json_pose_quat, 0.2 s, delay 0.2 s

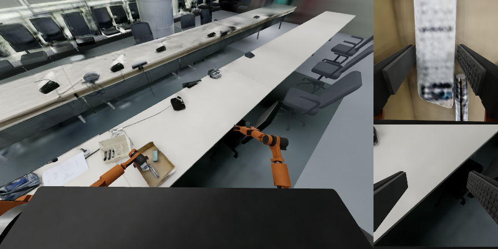R 625 -395 297, 76 1 -65, -2 -100 -3, 73. L 436 369 25, 16 13 -98, 63 -77 0, 54. Base. Camera 58 0 1043, 61 0 -79, 1 -100 0
{"right": {"position": [0.625, -0.395, 0.297], "rotation": [0.010, -0.909, 0.014, -0.416], "gripper": 0.073}, "left": {"position": [0.436, 0.369, 0.025], "rotation": [0.035, -0.936, -0.335, -0.100], "gripper": 0.054}, "base": [0.000, 0.000, 0.000]}

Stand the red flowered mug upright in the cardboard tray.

{"left": {"position": [0.440, 0.367, 0.066], "rotation": [0.032, -0.936, -0.336, -0.105], "gripper": 0.053}}
